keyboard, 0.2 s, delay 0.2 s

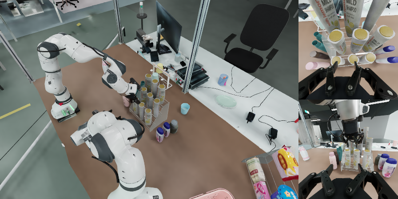R -240 1031 754, 61 22 76, 78 0 -63, 88. L -93 1013 871, 38 89 26, 58 0 -82, 62. Camera 1262, 0 76 65, 100 0 0

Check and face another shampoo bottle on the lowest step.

L> d4 r1 s5 k1
